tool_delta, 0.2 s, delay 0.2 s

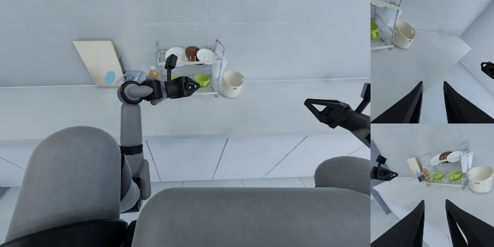R 431 278 368, -70 -6 71, 67 28 69, 30. L 37 266 459, 81 22 54, 56 -53 -63, 30. Base. Camera 563, 0 72 70, 100 0 0

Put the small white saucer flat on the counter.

R500500500500500500501 L500500500500500500501 B521497501
